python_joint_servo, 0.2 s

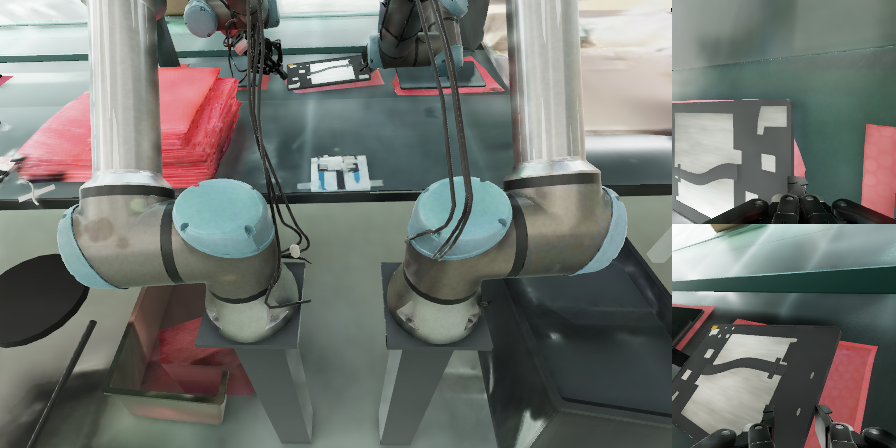R joints -86 -137 -90 -12 127 -188, 769 -65 36, 37 63 -68, 49 -76 -43, 37. L joints 95 -39 70 -122 -128 0, 765 184 20, 6 -61 -79, -7 79 -61, 0. Camera -343 -10 565, 68 3 -74, 2 -100 -2
right.servo_j([-1.496, -2.389, -1.575, -0.205, 2.218, -3.290])
right.gripper.move(0.037)
left.servo_j([1.659, -0.688, 1.229, -2.121, -2.232, -0.007])
left.gripper.move(0.000)

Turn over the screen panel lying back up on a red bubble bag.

right.servo_j([-1.468, -2.398, -1.663, 0.084, 2.148, -3.036])
right.gripper.move(0.036)
